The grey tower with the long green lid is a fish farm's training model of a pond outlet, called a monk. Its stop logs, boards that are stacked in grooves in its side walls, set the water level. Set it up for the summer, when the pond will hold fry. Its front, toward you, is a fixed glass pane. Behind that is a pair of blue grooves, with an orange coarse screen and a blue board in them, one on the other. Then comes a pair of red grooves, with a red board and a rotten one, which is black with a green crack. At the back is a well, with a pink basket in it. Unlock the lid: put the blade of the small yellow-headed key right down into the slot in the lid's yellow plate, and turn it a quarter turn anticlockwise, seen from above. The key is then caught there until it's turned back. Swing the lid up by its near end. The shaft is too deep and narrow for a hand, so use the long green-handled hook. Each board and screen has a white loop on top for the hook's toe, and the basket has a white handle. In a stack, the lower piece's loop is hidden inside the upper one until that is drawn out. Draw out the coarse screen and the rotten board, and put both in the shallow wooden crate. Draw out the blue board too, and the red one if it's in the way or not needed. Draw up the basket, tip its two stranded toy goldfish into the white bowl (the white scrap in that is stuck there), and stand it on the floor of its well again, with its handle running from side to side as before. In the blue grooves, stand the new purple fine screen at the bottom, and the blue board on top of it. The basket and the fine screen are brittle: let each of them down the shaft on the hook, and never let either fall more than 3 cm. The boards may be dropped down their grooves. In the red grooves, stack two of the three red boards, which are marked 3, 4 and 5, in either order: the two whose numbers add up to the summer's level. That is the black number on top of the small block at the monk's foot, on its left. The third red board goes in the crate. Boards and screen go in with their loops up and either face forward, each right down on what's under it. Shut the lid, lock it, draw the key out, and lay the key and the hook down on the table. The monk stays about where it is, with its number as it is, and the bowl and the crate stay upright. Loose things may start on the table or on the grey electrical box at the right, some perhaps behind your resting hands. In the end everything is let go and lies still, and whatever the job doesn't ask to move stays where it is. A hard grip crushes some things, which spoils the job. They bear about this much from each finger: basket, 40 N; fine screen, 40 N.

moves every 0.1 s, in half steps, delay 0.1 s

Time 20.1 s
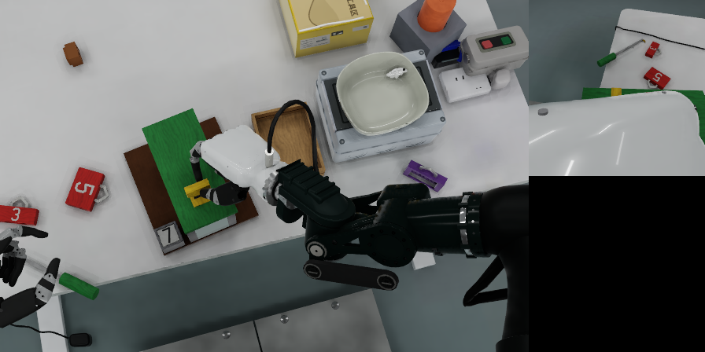C573 R474731317426561471461497592010e567668290 L427714294587515547464456582030e401697179

R500514500
R500512500
R502506500
hold
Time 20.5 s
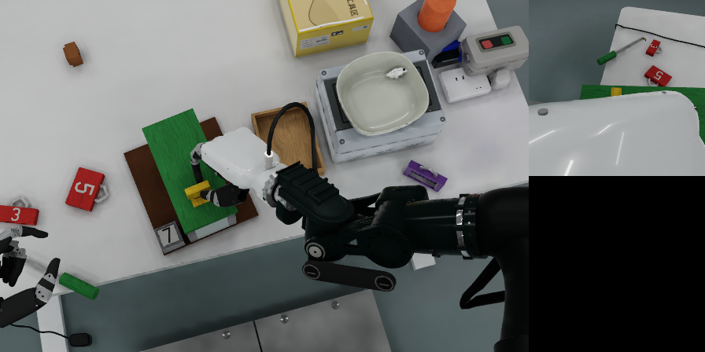C573 R474733317426561471461497592010e567669290 L427714294587515547464456582030e401697179

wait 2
R500502500500488500495
R500502500498472500495
R502502502498466500495
R501502504500468500495
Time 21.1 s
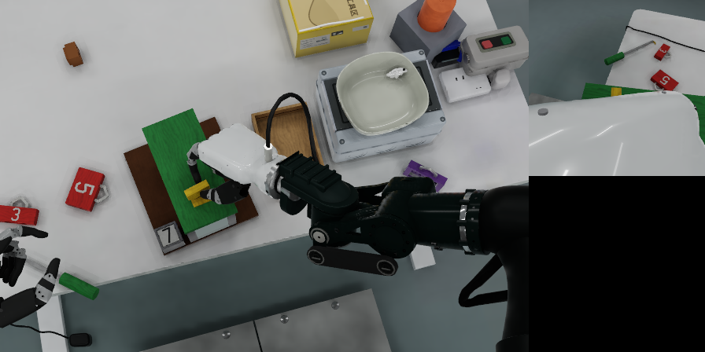C573 R474733317431560461449497586010e567668290 L427714294587515547464456582030e401697179

R502502502500468498495
R501502504500468498495
R499502504500468498495
R499502504500466498495
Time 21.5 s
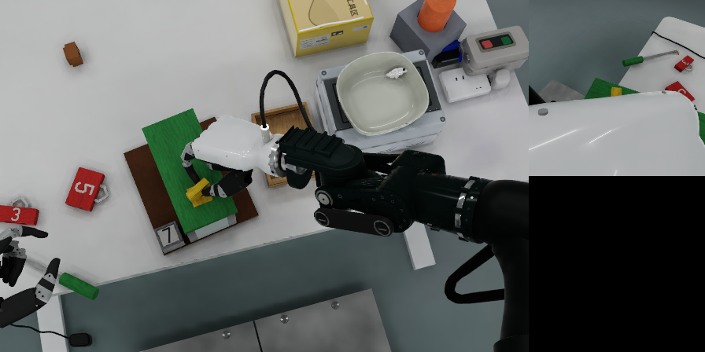C573 R474733318442560445430497571010e565668290 L427714294587515547464456582030e401697179

R498502502500466498495
R498502502500468500495
R498502502502482500515
R498504502502496498515
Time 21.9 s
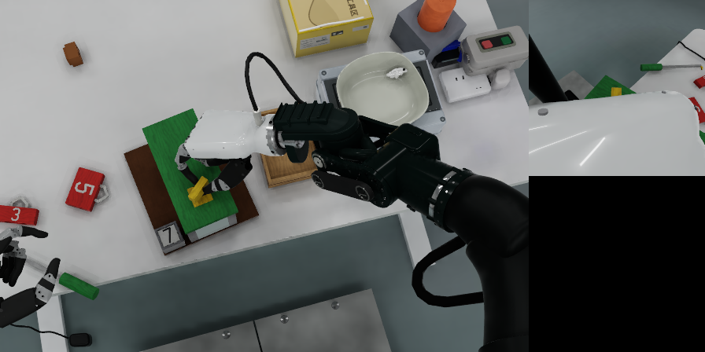C573 R475733318456560433415497553010e559669291 L427714294587515547464456582030e401697179

R498502502514500491510
R497500497524500483500
R497492497531498480500
R498492498531498480500
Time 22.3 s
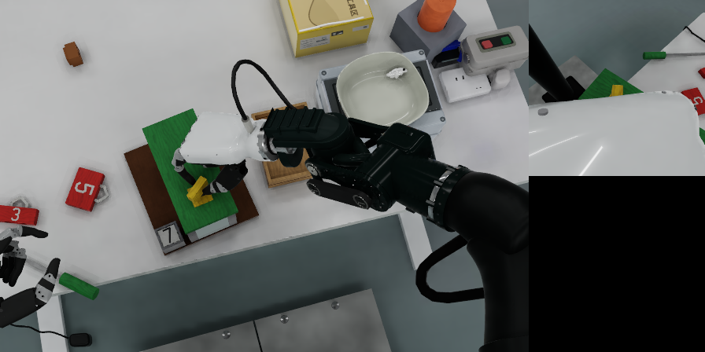C573 R474734318462572441415498553015e559666291 L427714294587515547464456582030e401697179

R497492497531500480500
R497492497531500480500
R497492495531498480500e492474500
R495494495533498481500e488478499
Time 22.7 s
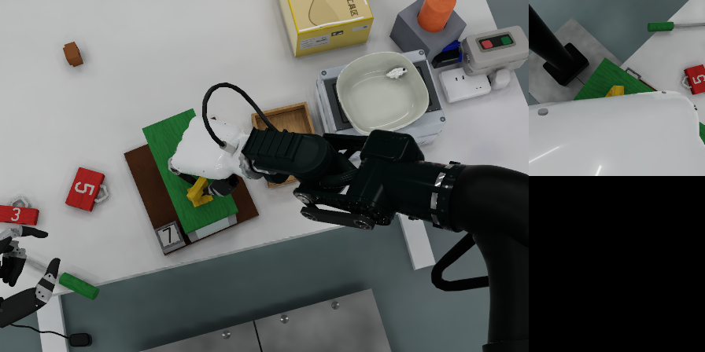C573 R475734319476590463415499553015e557658292 L427714294587515547464456582030e401697179

R495496493531498482500
R494496490529498480500
R493496492531498480500
R492496490531498480500
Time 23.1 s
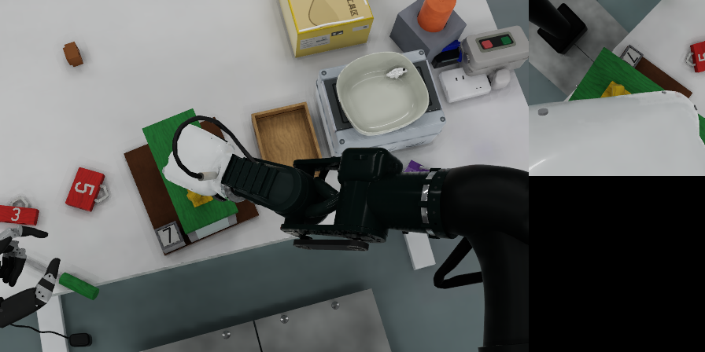C573 R475733319489598485415499553015e553654291 L427714294587515547464456582030e401697179

R492498490531498480500
R492498490531496480500
R492500490529498480500
R492500490529498480500
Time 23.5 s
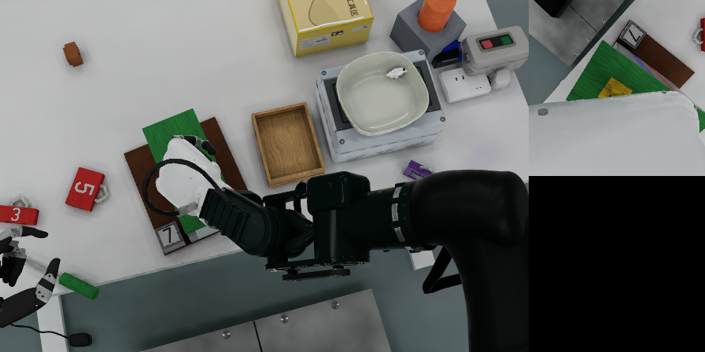C573 R475733319502600504416499554016e546652290 L427714294587515547464456582030e401697179

R492500488517496487482
R492500488505496495482e494510499
R497500497502500498494e504510501
R500502498500500502494
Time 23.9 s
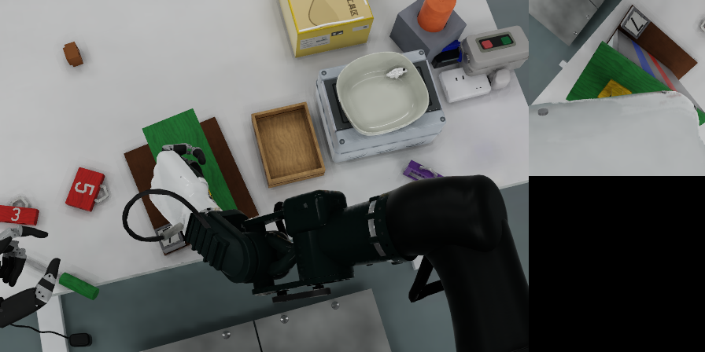C573 R474733318510598515415500552010e541652289 L427714294587515547464456582030e401697179

R498500498500500502494
R498500498500484500494
R498500498500470500494
R502498500498466500494
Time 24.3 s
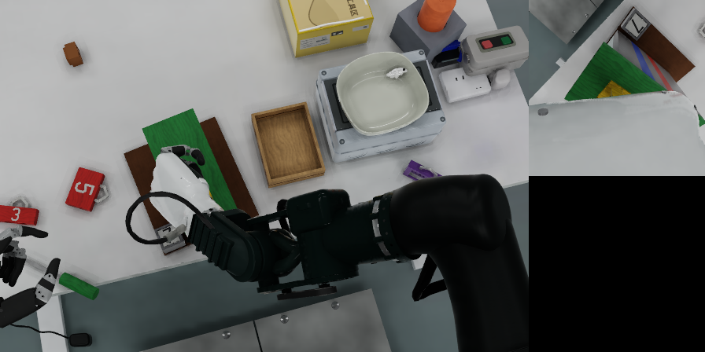C573 R474733318507598516410500543010e543652290 L427714294587515547464456582030e401697179

R502498500498466500494
R502498500500466500494e531500507
R502500502500466500494e531504507
R503502503500468502494
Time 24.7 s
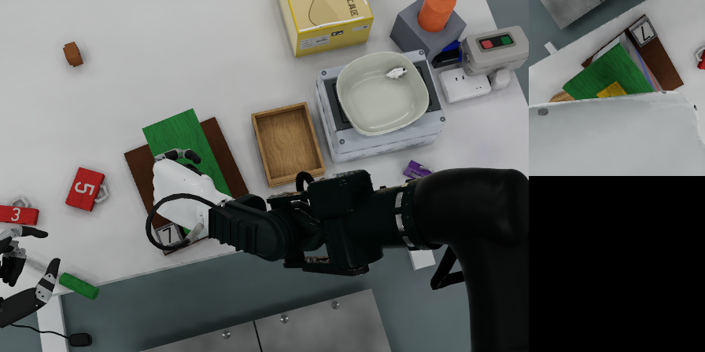C573 R474733318504598517402500521010e548650291 L427714294587515547464456582030e401697179

R503500503500466500494
R502498502500466500494
R501498504500466500494
R501500504500466500494
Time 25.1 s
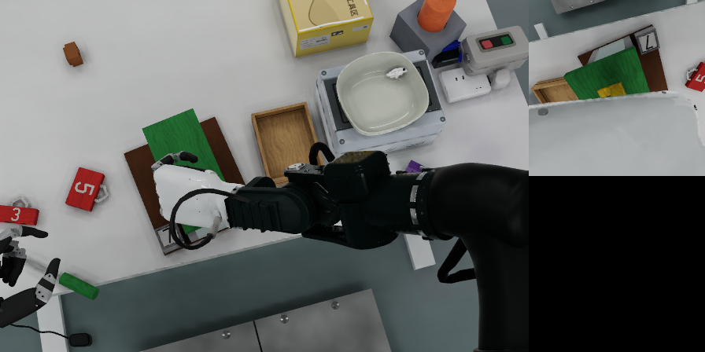C573 R474733318499598517400500495010e551650291 L427714294587515547464456582030e401697179

R501500504500466500494
R501500504502468500494
R501502504502468500494
R501502504500466500494e502532502
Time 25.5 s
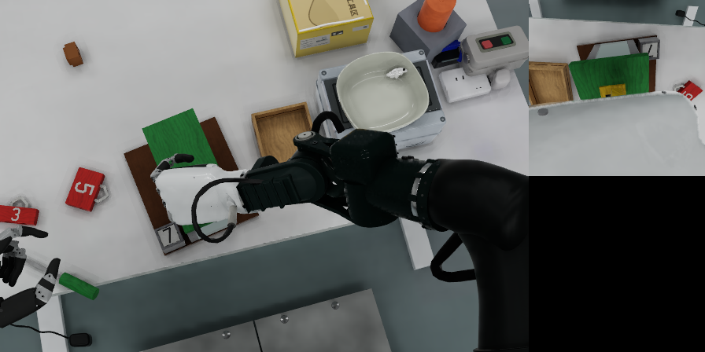C573 R473732318495598517405500470010e551652291 L427714294587515547464456582031e401697179

R501502504500466500494e500540500
R501506504500484502530
R502506502500498500530
R502502502500500500520
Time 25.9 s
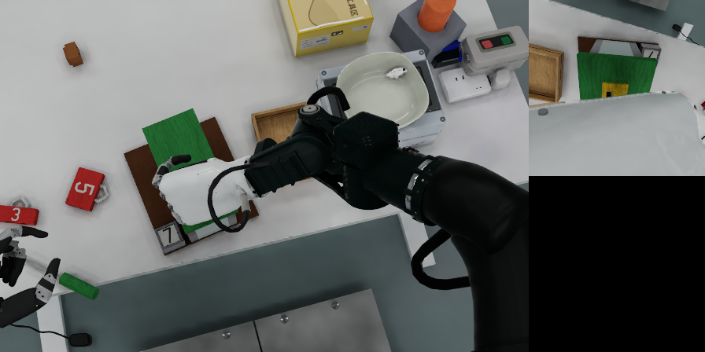C573 R473733318492598515412500453021e551657291 L427714294587515547464456582031e401697179

R500502500500500500505
hold
hold
hold
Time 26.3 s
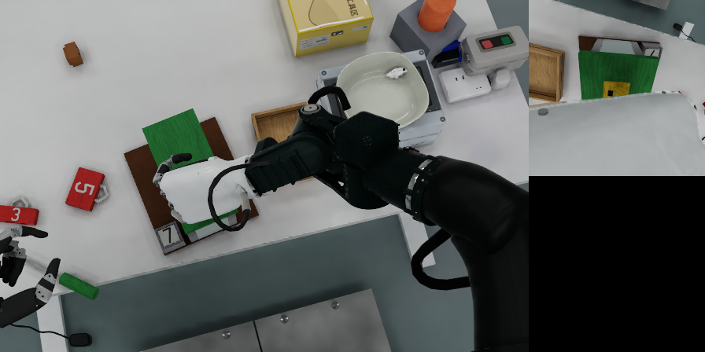C573 R474733319492598516411500454031e551657291 L427714294587515547464456582031e400697179

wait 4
L497522497495506513500
L493542496490512526500
R500470492496502501500 L490548500489512532505
R501442486494502501500 L491544502491512531505
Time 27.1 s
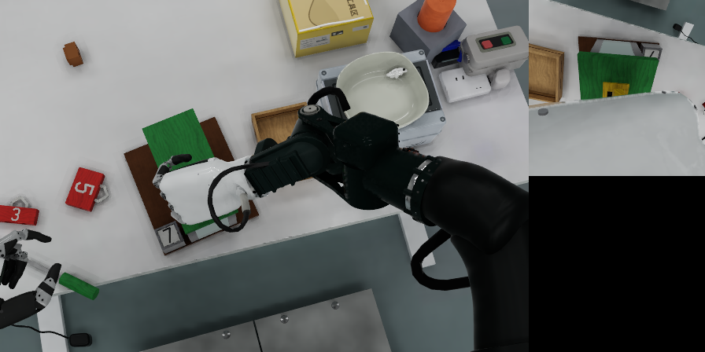C573 R473732318492599514411499454031e551656291 L426720293587527541473457586031e399695180

R503446497e528474502 L496526501494508519500
R500468482487506505500e528498502 L496528501493510521500
R499488459469512510500 L494542499490512528500
R495494450463514510505 L490548500489514530505
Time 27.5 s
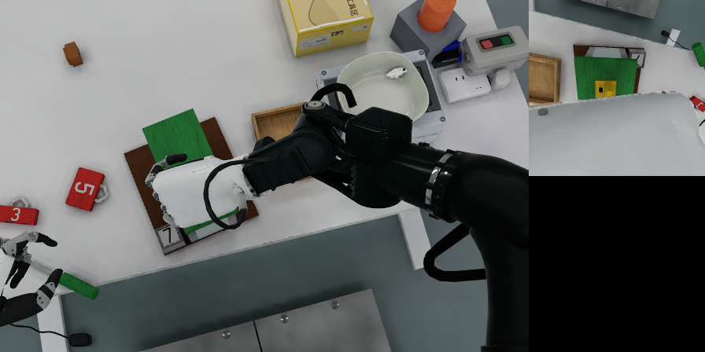C573 R472724313489599506410492457031e556653292 L425728293583545532487458590032e396693183

R495496450463514508505 L489546502489514530505
R495498450463512508505 L491546502491514533505
R495498450463512508500 L491544502491514533500
R495498450463514508500 L491546502489514530505
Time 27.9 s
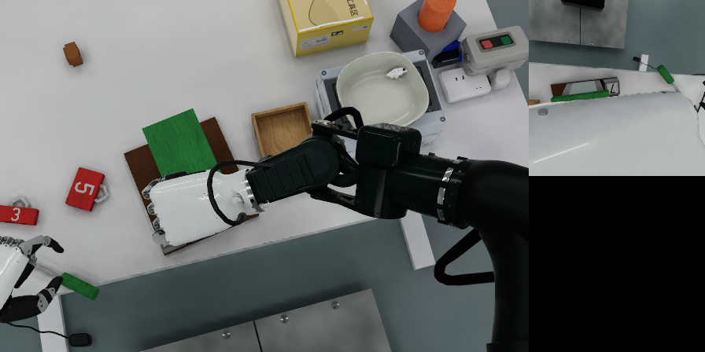C573 R470723302481596481408476469034e559657292 L424739292573566520506465594034e394691188

R493498449463514510500 L491544502491514531500
R495498450463514510505 L493544503491514533500
R494500452463514508505 L493546503489512532500
R496498454463514508505 L493544505491512531505
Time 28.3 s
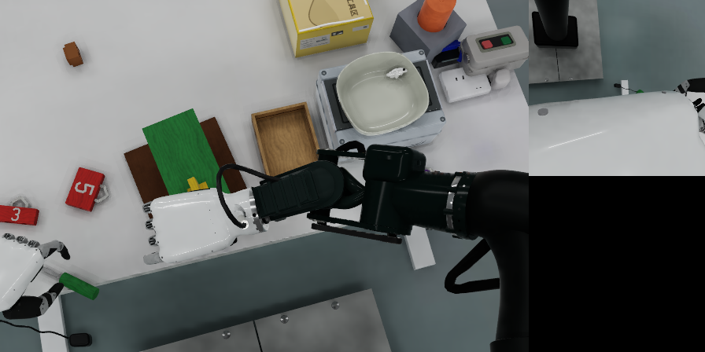C573 R468722291472586458408463487036e563662292 L423750291557582507522477595036e393690193

R496498454463514508500 L495544505491514531505
R495500458464514506500 L497546503489514530505
R494500460464516506500 L497546503490514528500
R496500462464516506500 L497546503492514529505
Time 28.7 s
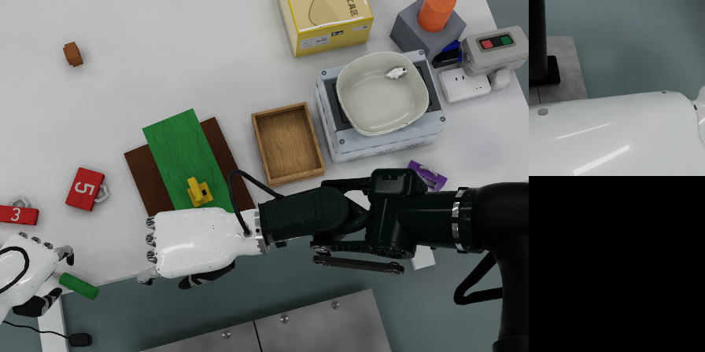C573 R466721281462571441410457506037e566668291 L421760291536593495535491593038e393690199

R496500460462516506500 L499546506491514531500
R498502479477510503500 L503524505494510517500e497488534
R500502482479510504500e515532487 L507502508e491480523
R497498477470514506500e518540483 L496494507
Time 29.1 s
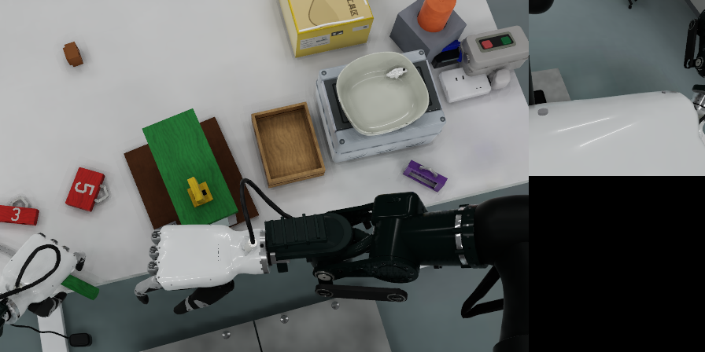C573 R465720275453556431413457524037e568674289 L421768290521597487543502590040e393690204

R501504469462516504505 L497496505
R499502475465516502505
R499502485479510502500
R499502485479510502500 Le494484509
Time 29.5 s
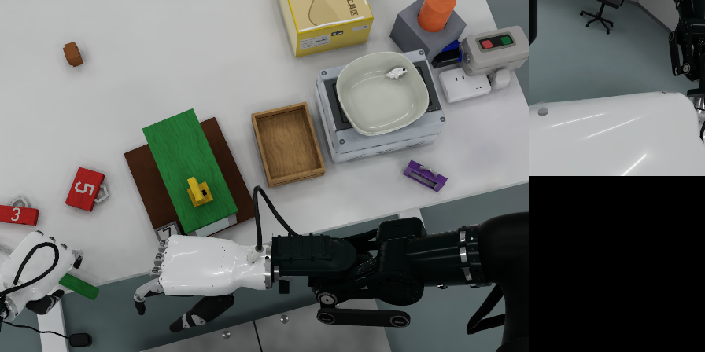C573 R464720270445539426417462542039e571681286 L420768291520597488543502590040e392689205

R499498485473514502500 Le492480510
R499500485477510501500 L497498503
R500500490479510502500
R500500490477512501500e515534477
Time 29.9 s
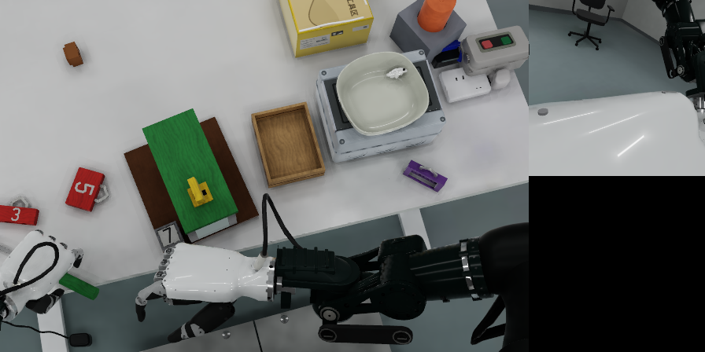C573 R464720267439526426422469554040e572685283 L420768292520597488543502590040e391687207

R501502488475512501500e516536475
R503506486469514499500
R501504488467516501500 Le494486507
R500502492479510502500 Le494484507
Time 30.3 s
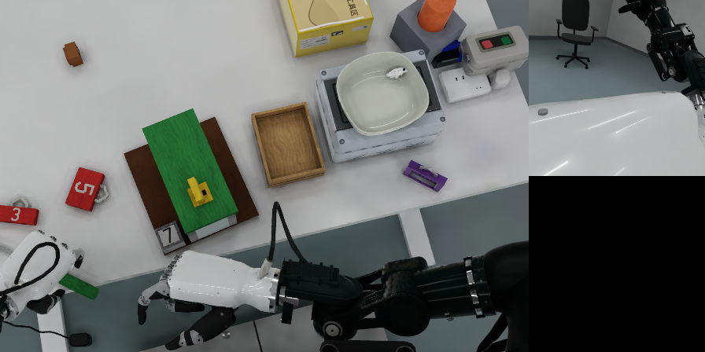C573 R464720265431512428428480566040e574690279 L421768291521597488543502590040e391687207

R501502496492504500500 L496498501
hold
hold
hold
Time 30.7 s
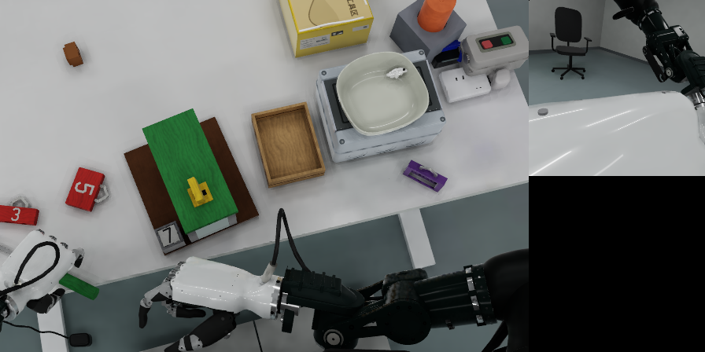C573 R464720264429507430430484569040e575693278 L420768292520597488543502590040e391685208

R500502498486508499500
R501502494469514499500
R505506489463516500500
R505508489464518498500
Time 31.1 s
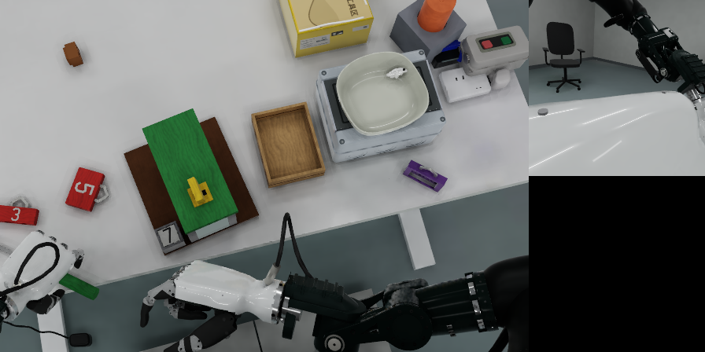C573 R464720264425498434434494575040e576695275 L420768291520597488543502590040e391685208

R506510491464516498500e516538456
R506508491463516500500e517538450
R510516490462518498500
R510514492462516498500
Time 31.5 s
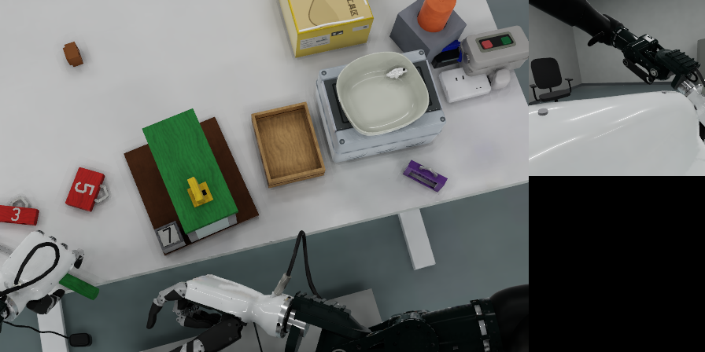C573 R465721263417483447445515582040e579701268 L420768291520597488543502590040e391685208

R511516496464516498500
R513518499464516496500e515526450 Le497490505
R514518501464516496500e516526446 Le497488505
R517522498462516498500
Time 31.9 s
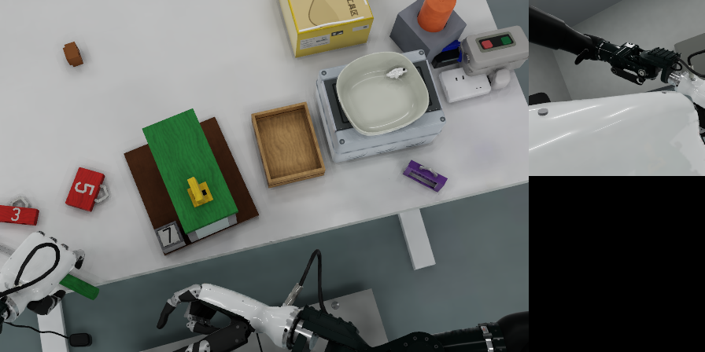C573 R467724263411473463455537581040e581706260 L421768291520597488543502590040e391684208

R518522502462516498500
R519522508464516498500
R520520513464516498500
R522522513464518498500e514512454
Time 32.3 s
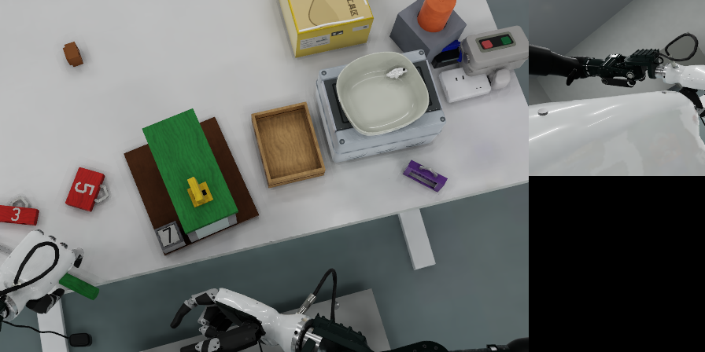C573 R470727265407467482465559573040e584709252 L420768291520597488543502590040e390684209

R525522518464518498500e513512452
R525524516461516500500
R527522524465516502500
R532522532465518502500
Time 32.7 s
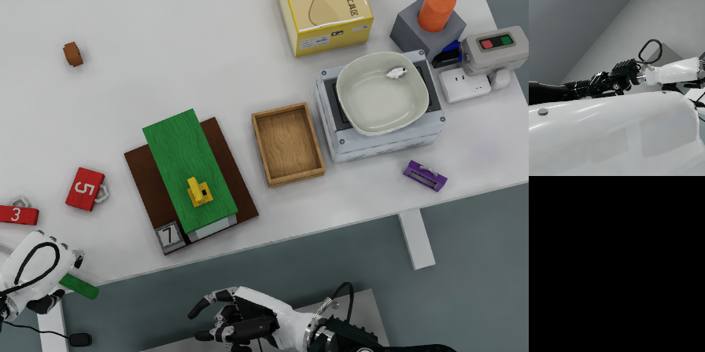C573 R475731270407464505473578556040e587710245 L420768291520597488543502590040e390684209

R536524543465518502500
R536522549467518503500
R537520557472518506500
R534516559476518509500
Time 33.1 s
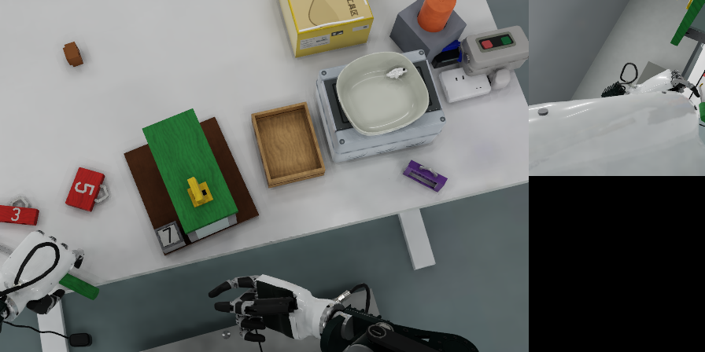C573 R481734279410464524476588541040e588710242 L420768291520597488543502590040e390684209

R527514547480514506500
R524510548484512507500
R526506561487514512500
R527506565487516512500
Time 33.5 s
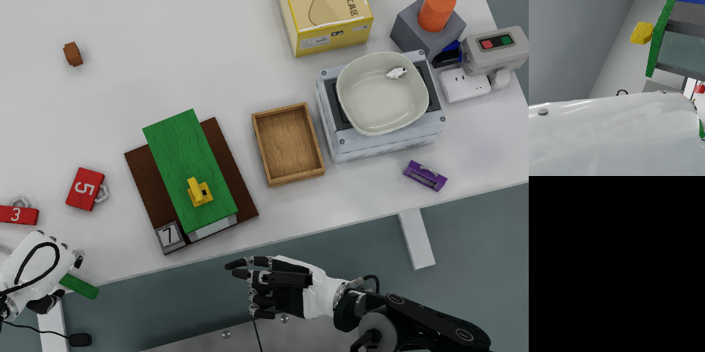C573 R488736292417462540473591531040e589710241 L420768291520597488543502590040e390684209

R515504542490510508500
R508502537492506507500
R507500541494508507500
R505498542494508507500
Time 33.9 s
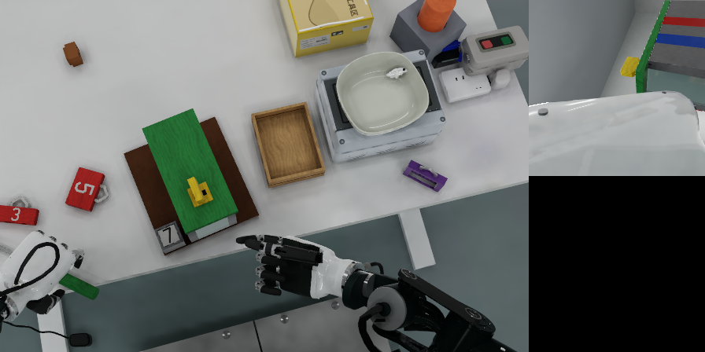C573 R491736300422461548470592527040e588710242 L420768291520597488543502590040e390684209

R503498533494506507500 Le497490505
R502498527497504505500 Le497490505
R494500517
R487498512
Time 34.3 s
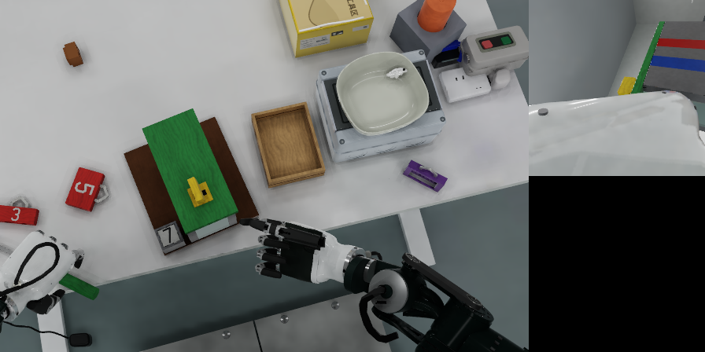C573 R491736307425459553468591525040e586711244 L420768292520597488543502590040e390683210

R486496509
R488498508
R489500506
R489500506
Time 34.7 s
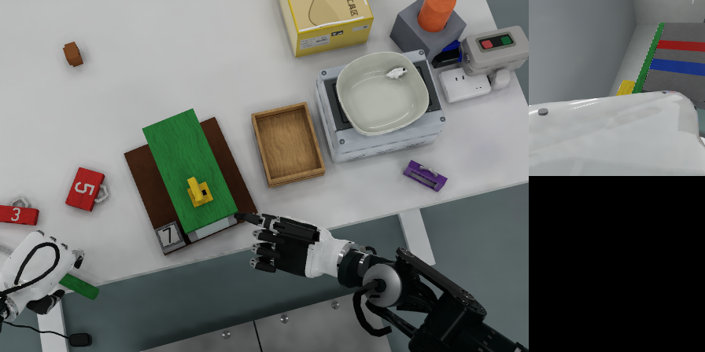C573 R489736308426459553467591525040e584711246 L420768291520597488543502590040e390683210

R489498506
R491498504
R496500501
hold
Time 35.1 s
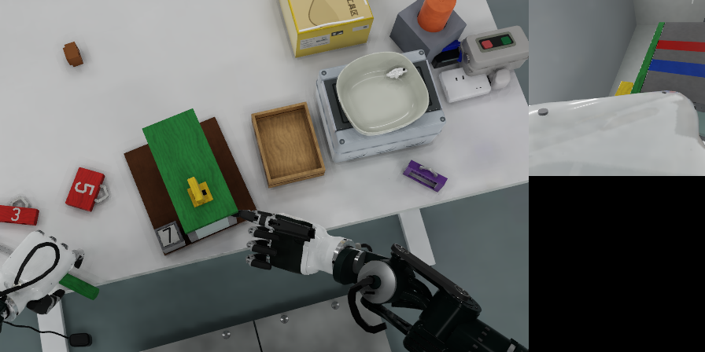C573 R488736309426459553467591525040e583711247 L420768291520597488543502590040e390683210

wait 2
R496480501508494493500 L503526497500498500500
R496458501517488489500 L507552495500496500500
R494434509518488492500 L512556490
R495428515514490493500 L514544493
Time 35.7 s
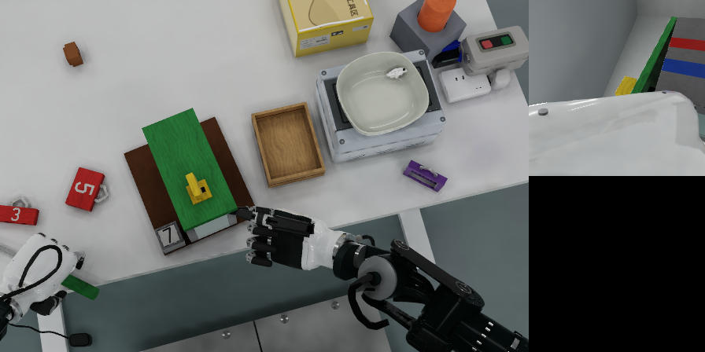C573 R487731309421460546470591529040e584710250 L420773291520597489541502591040e391685210

R491424523509494498500 L507524495500500500460
R489424530 L507510495500500500460
R490438526 L504504499500500498483
R487442532 L505502497498500498484
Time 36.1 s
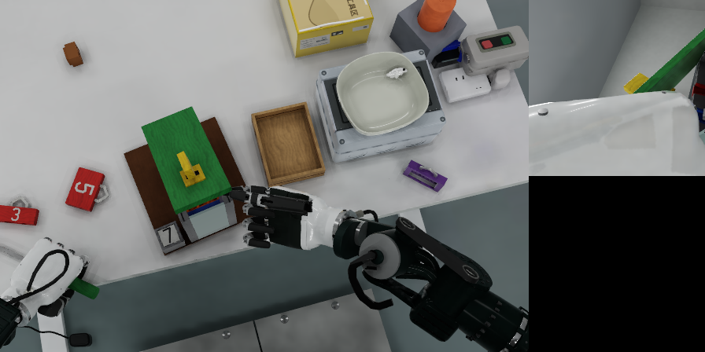C573 R485718313419460542471591531040e584706257 L421777291520597489541502591019e393688211

R486440538e494468556 L505502497498500500484
R486444538e496464554 L505502497498500500484
R486448544
R483450550
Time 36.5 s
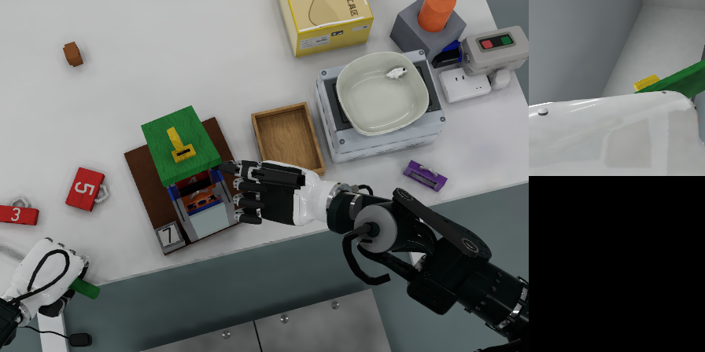C573 R482707319419459542471590531040e582701266 L421777291520597489541502591019e393688211

R482454545
R479456549e479460549
R475458556e476452552 Le498492508
R482460553 Le498492508
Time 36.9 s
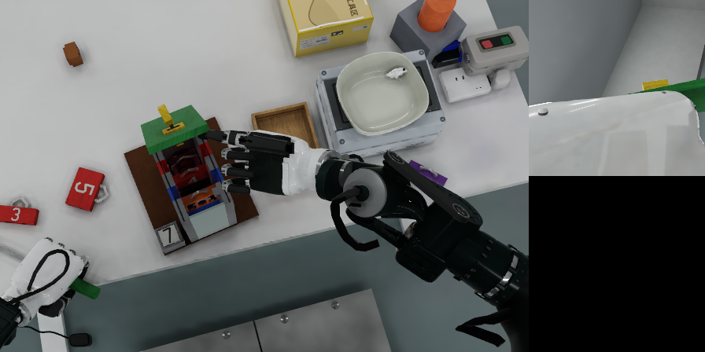C573 R478700329419460542471591531040e578696274 L421777291521597489541502591019e393688211

R478468555504506499500
R469476559502508500500
R470478551502508500500e465464531
R470484551500512500500e461466526
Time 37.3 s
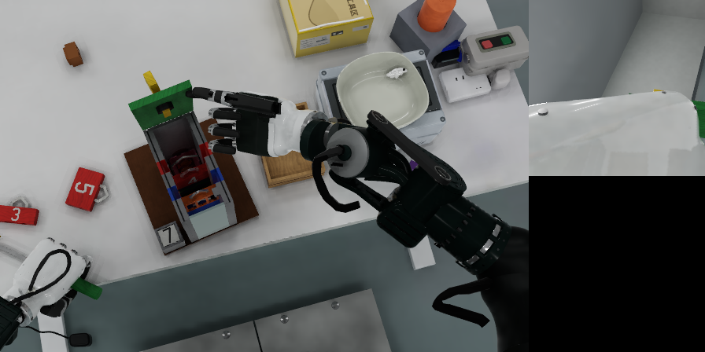C573 R474695340420459545472590533040e571690281 L422778291521597489541502591019e393688212

R472484563502518500500
R473490547502516500500
R473496539500506500500
R474502545
